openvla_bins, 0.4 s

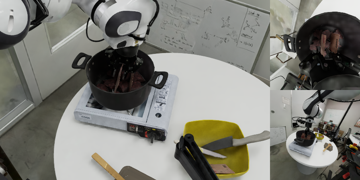R -56 -54 1102, -24 66 71, 96 26 8, 28. Camera 941, 0 -67 -74

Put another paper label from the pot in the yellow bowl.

128 128 128 128 128 129 0
